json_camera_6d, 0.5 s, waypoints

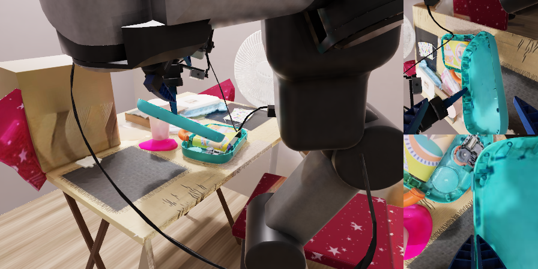R -84 -57 911, 11 98 16, 21 13 -97, 3. L -52 -124 679, 33 50 80, -30 86 -41, 102. Camera 459, 0 -92 -40
{"right": {"position": [-0.084, -0.057, 0.911], "rotation": [0.972, -0.142, 0.187, 0.206, 0.131, -0.970], "gripper": 0.003}, "left": {"position": [-0.052, -0.124, 0.679], "rotation": [0.896, 0.108, -0.431, -0.301, 0.861, -0.410], "gripper": 0.102}}

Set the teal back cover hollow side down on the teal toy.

{"right": {"position": [-0.083, -0.073, 0.895], "rotation": [0.830, -0.189, 0.524, 0.553, 0.152, -0.819], "gripper": 0.000}, "left": {"position": [-0.052, -0.124, 0.679], "rotation": [0.896, 0.109, -0.431, -0.302, 0.861, -0.409], "gripper": 0.102}}
